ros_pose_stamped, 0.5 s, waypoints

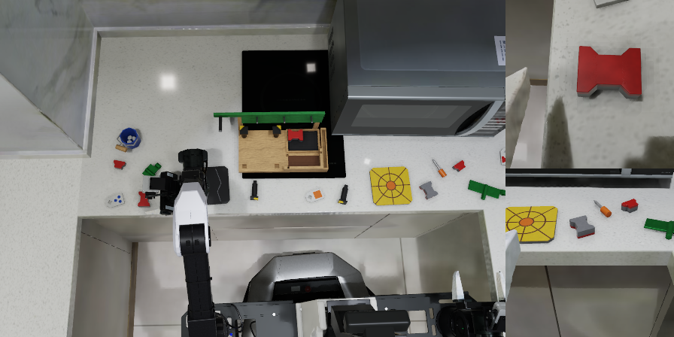R 116 -330 174, 100 -4 -5, -4 -100 -4, 101. L 371 501 47, 2 82 -57, 100 -3 0, 88. Camera 59 219 1336, 28 -1 -96, -3 -100 0
right_pose: {position: {x: 0.1160, y: -0.3299, z: 0.1737}, orientation: {x: -0.722, y: 0.028, z: -0.691, w: 0.001}}
right_gripper: {position: 0.1010}
left_pose: {position: {x: 0.3708, y: 0.5008, z: 0.0468}, orientation: {x: -0.636, y: -0.618, z: -0.331, w: 0.321}}
left_gripper: {position: 0.0882}

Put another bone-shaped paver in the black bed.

left_pose: {position: {x: 0.3695, y: 0.5233, z: 0.0164}, orientation: {x: -0.639, y: -0.618, z: -0.331, w: 0.318}}
left_gripper: {position: 0.0705}
